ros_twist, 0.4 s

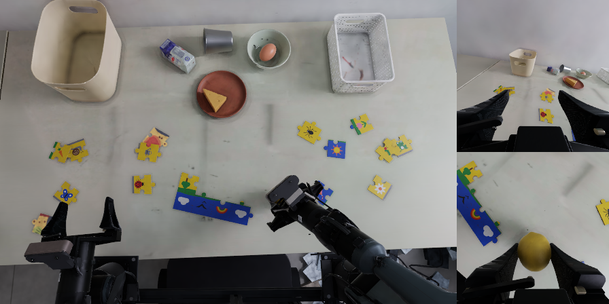R 200 -140 46, 34 27 -90, 63 -78 1, 56. L 177 313 183, 97 5 -24, 8 -99 11, 100. Camera 156 7 834, 21 -1 -98, -1 -100 0

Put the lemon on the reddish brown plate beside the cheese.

right_twist: {linear: {x: 0.000, y: -0.001, z: 0.026}, angular: {x: 0.00, y: 0.00, z: 0.00}}
right_gripper: {position: 0.051}
left_twist: {linear: {x: 0.000, y: 0.000, z: 0.000}, angular: {x: 0.00, y: 0.00, z: 0.00}}
left_gripper: {position: 0.100}
